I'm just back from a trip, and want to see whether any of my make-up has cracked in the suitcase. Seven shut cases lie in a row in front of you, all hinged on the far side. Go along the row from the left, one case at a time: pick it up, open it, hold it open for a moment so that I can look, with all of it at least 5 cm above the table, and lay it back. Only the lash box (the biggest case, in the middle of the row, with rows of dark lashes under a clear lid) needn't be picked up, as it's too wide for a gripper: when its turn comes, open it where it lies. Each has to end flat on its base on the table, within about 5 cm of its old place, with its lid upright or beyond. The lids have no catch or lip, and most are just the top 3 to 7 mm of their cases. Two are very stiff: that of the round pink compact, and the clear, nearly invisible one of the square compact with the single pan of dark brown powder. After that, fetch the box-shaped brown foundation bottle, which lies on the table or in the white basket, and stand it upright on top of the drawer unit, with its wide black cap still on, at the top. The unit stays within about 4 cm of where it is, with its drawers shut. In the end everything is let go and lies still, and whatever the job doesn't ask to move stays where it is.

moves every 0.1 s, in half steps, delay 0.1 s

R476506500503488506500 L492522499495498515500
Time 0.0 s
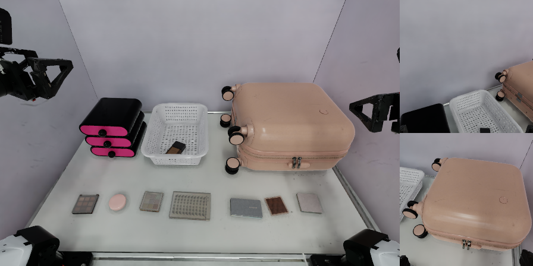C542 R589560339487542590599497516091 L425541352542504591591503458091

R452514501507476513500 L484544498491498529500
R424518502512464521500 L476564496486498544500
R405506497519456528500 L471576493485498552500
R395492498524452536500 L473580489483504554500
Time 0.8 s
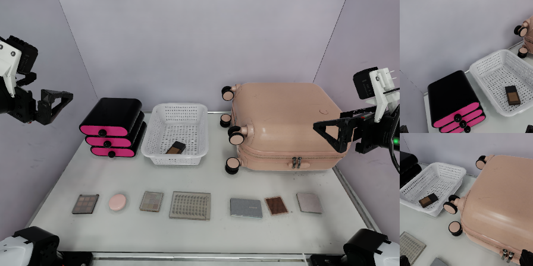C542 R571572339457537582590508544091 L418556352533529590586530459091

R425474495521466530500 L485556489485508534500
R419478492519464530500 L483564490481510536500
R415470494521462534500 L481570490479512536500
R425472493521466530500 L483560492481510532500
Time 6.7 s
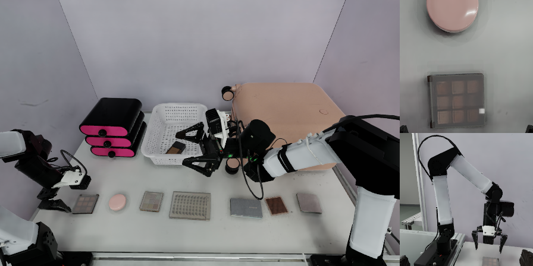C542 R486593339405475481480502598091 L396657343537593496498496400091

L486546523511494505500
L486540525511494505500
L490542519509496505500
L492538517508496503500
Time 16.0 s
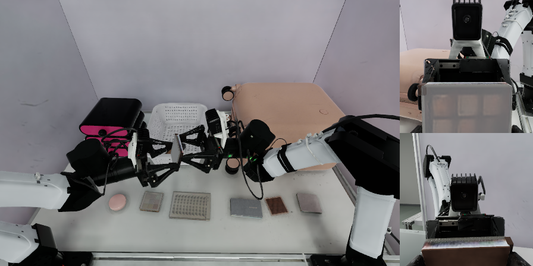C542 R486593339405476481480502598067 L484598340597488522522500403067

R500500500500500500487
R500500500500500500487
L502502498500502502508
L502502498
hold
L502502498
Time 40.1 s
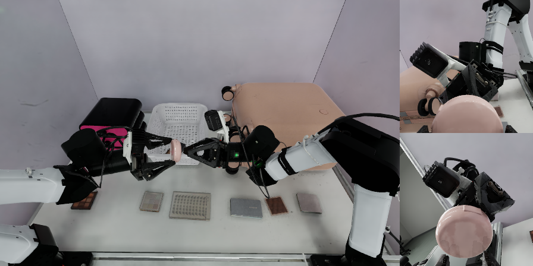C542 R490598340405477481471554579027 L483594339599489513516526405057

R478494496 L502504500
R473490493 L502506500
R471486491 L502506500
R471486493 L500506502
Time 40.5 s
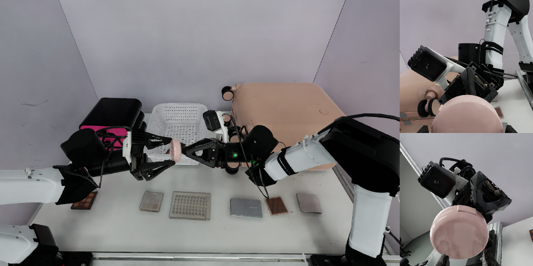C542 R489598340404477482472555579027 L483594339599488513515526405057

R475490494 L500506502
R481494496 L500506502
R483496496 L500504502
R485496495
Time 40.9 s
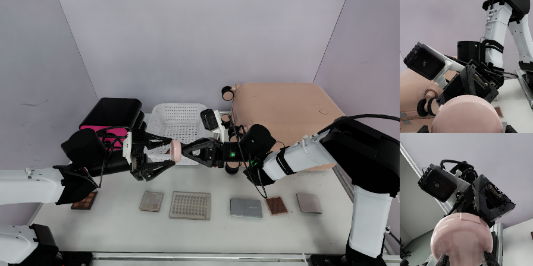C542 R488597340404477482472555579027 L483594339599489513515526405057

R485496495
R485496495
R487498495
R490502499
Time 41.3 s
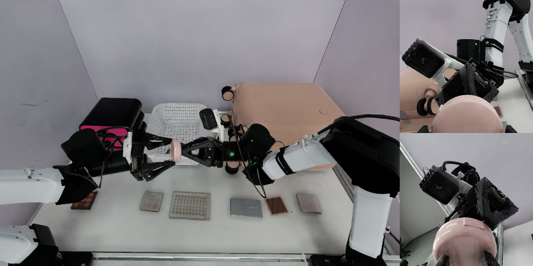C542 R487596339405476482472554579027 L483594339599489513515526405057

R492504499
R492504499
R494506497 L502504500
R494506497 L502504500
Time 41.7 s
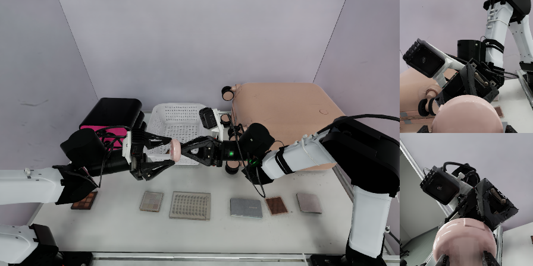C542 R487596340405476482471553580027 L482594339598489513516526405057

R494506497 L502504500
R494508497 L502504500
R494506497 L502504500
R494506497 L502504500
R494506497 L502504500
R504510500 L502504500
R512512501 L502504500
R514514501 L502504500
R514514501500498498540 L502504500
R514514501500498498540 L502504500
R514514501500498498540 L502504500
R514514499500498498526
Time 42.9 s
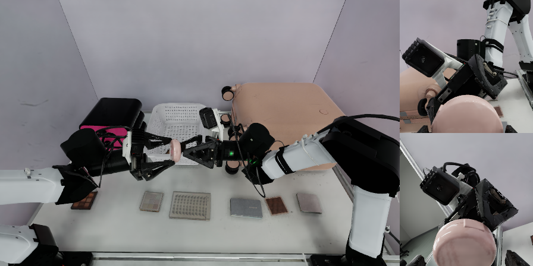C542 R487596340405476482472553580068 L482594339599489513515526405057

R514514499500498498521
R514514499498498498508
R510512499
R506508499
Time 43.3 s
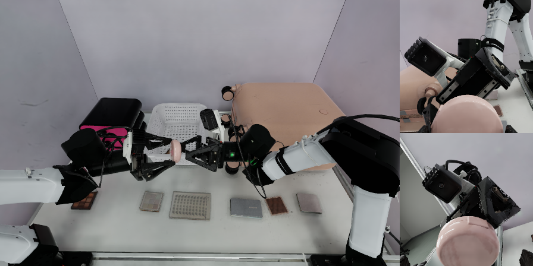C542 R487596339405476481471553580091 L483595339599490513515526405057

R504504502
R496502498
R488500497
R482498498
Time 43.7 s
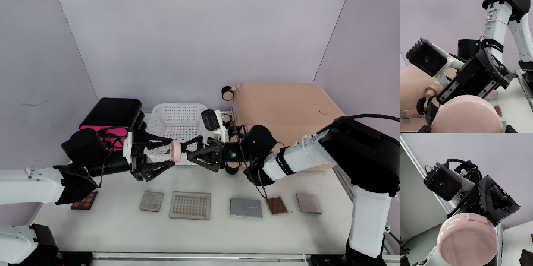C542 R488597339405476481471552580091 L483595339599490513515526404057

R480496500
R476494498
R476490498
R478488500
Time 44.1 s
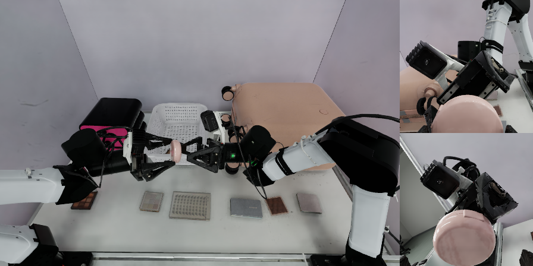C542 R488598339405477481471553580091 L483595339599490513515526404057

R480486502
R482486504
R482486504
R484486504
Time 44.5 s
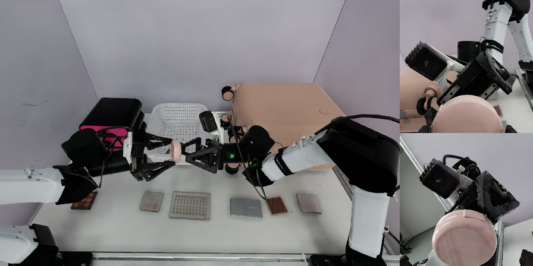C542 R487598339405477480471554579091 L483595339599490513515526404057

R486488503
R492494503
R496498502
hold
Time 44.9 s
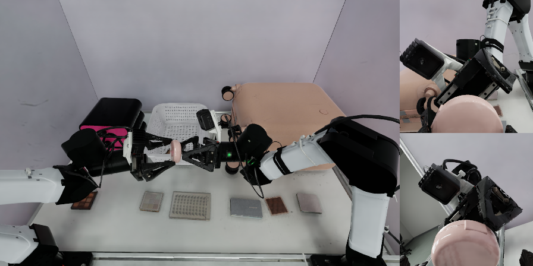C542 R485596339405477481471554579091 L483595339599490513515526404057

hold
hold
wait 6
R498496498
R498496498
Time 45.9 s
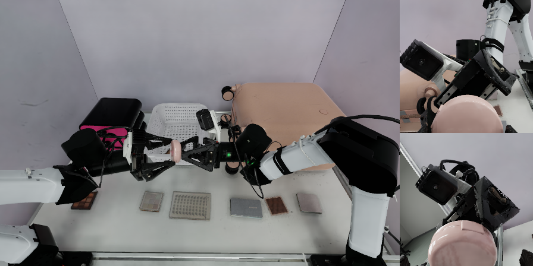C542 R485597339404477482472554579091 L483595339599490513515525405057

R498496498
hold
hold
hold
R500500500500500500460
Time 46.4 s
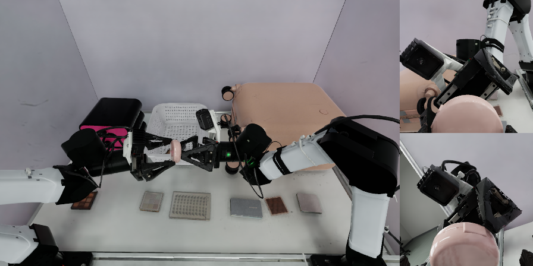C542 R485596339405477481471554579091 L483595339599489513515526405057

R500500500500500500460
R500502500500500500466
R500502500500500500486
R500502500500500500487
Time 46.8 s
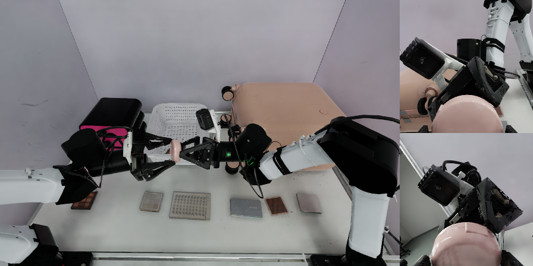C542 R485596339405476481471553579057 L483595339599489513516526405057

R500502500500500500487
L502500498500502500507
hold
hold
hold
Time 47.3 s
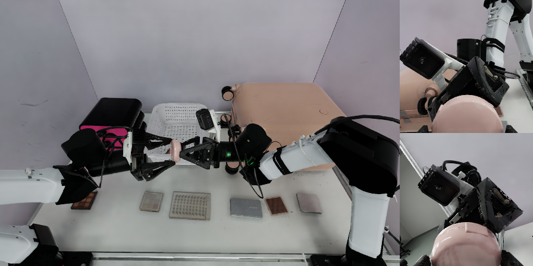C542 R485596339405476481471553579057 L483595339599489513516526405058

hold
L498500500498508500500
L496500500496514500500
L494498499494526501500
L491498493490536499500
L491494491488544499500
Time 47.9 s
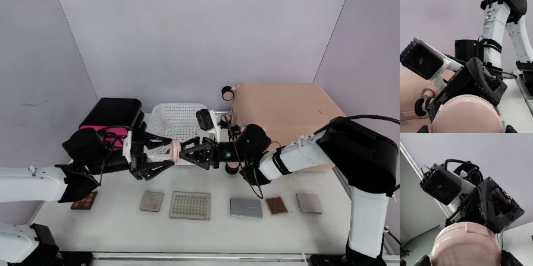C542 R484596339405477482472553580057 L482595340599489510513525404058

R502496498 L489492491488550499500
R502492496 L489488489488552499500
R502492496 L487488489488552499500
R501492494 L489490487490544501500
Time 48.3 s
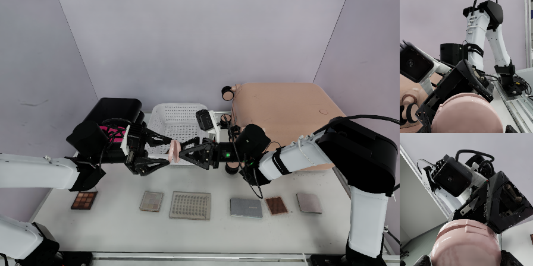C542 R484597340404477482472554579057 L481595340599487488491519402058

R501492494 L489490489492534501500
R501494494 L493490489494522501500
R502492496 L493490493496514500500
R502492500 L496490496498508502500
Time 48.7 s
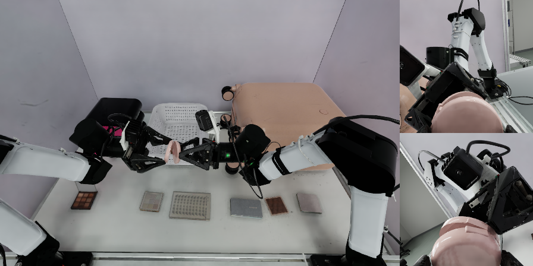C542 R484597339404477481472554579057 L480595340596486476478516404058

R502492504 L498490500498506502500
R503494506 L498490502
R503494506 L498492502
R501498508 L500496504
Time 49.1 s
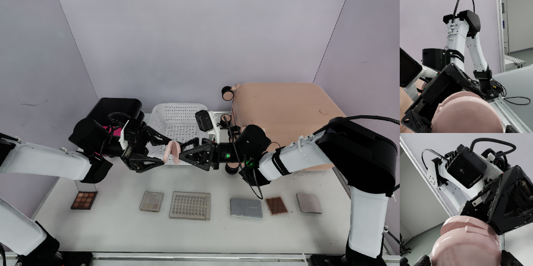C542 R484596338405476480470553579057 L479594339595486472474516405058

R501500508
R501500508
R501502508
R501502508
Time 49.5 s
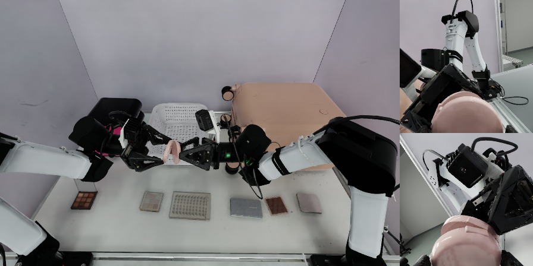C542 R484596338405476480470552580057 L479594339595486471473516405058

R501502506
R500502504
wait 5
L508502501498482502517
L518504500498466502517
L518502502496458502514
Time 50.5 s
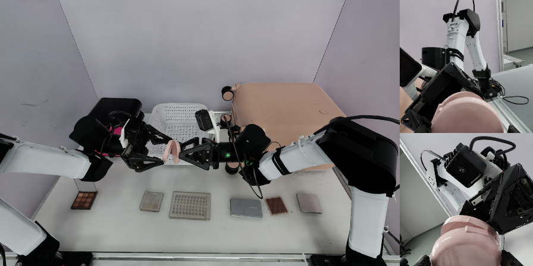C542 R484597339405477481471554579057 L480594339595487473475515404067

R502496498 L514510503494458503500
R504496496 L512526517488458505500
R504496496 L510534521484458506500
R501496494 L506530516486460505500
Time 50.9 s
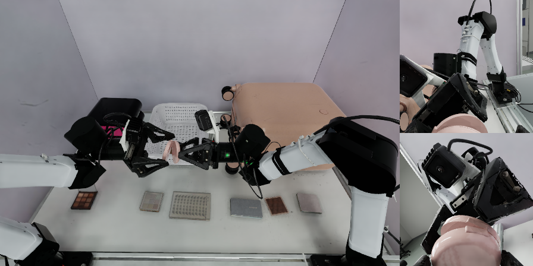C542 R484597339404477482472555579057 L482592338598487489491513401075

R501496494 L499518512488460501500
R502496496 L493510513490460499500
R504496498 L491510513490460499500
R502498498 L487512513490460499500
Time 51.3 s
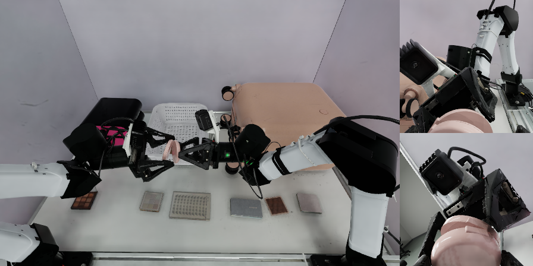C542 R484597339404477482472554579057 L483593338599488505506507400075

R502500496 L485512514492460499500
R500500496 L481512514494460499500
L481512514496460498500
L478512516502456500500
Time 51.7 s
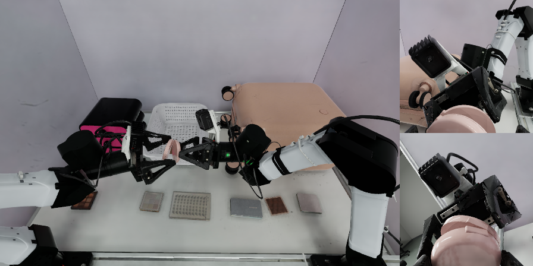C542 R484596339405476481471553580057 L482592339597488521522503402075

L474510517506452501500
L474510517508456501500
L478510516506466501500
L482512518504478500500
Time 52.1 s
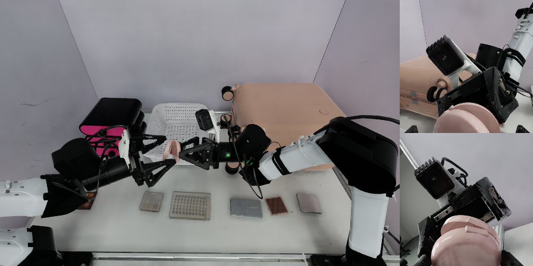C542 R484596338405476481471553579057 L481592339593488536536504407075

L485514514502486500500
L488512505502492500500
L490512501504494500500
L494506499
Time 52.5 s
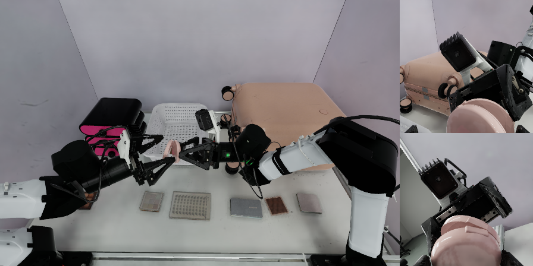C542 R484596338405476481471553579057 L479593341589489543544505410075

L496494496504500496500
L500484496505502493500
L500482496503502494500
L500488496504502496500
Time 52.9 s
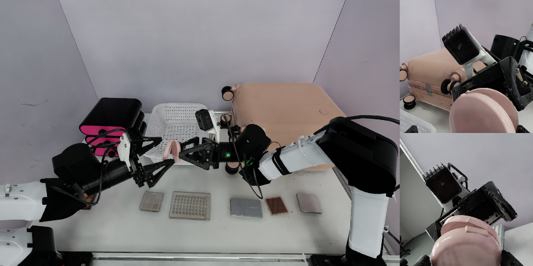C542 R484596338405476481471553579057 L478595341589489545546506411075

L502494496
L502498496
hold
hold
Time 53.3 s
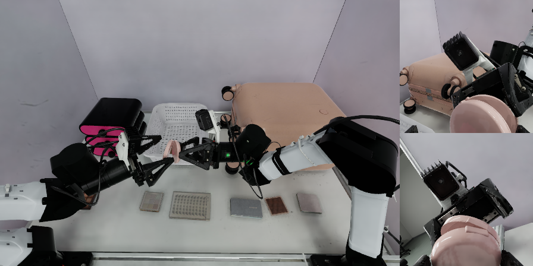C542 R484596338405476481471553579057 L478593341588487545546506411075

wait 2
L494502503502484502493
L486500505506468501493
L479500514506466501489
L471498529504466502493
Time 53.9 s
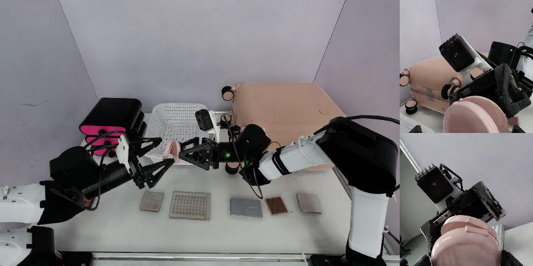C542 R484596338405477481471553579057 L479593339587486547549508413068

L464496542502476502490
L462496542500488502494
L465500536496506502484
L471506527492520503487
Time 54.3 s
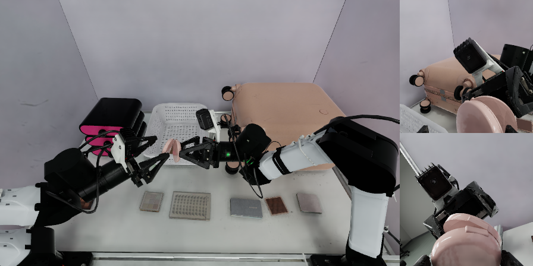C542 R484596339405476482472554580057 L476591341583484554555510417057

R499500490 L482510518486536503484
R499500488 L491516511482546504491
R499500488 L500516502482542504494
R499498488 L508514497482546504485
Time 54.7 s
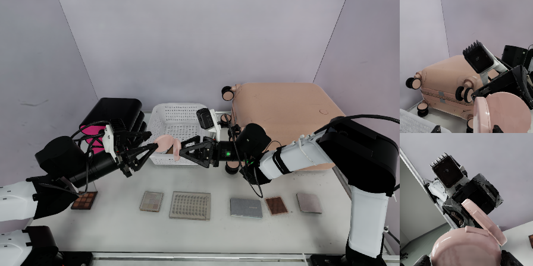C542 R485597341404477484473555579057 L470590346587484546548510413037

R499498488 L514504495482548500486
R499496492 L514496497482552498484
R499496494 L514488497483552496493
R499496494 L511484493487540495495
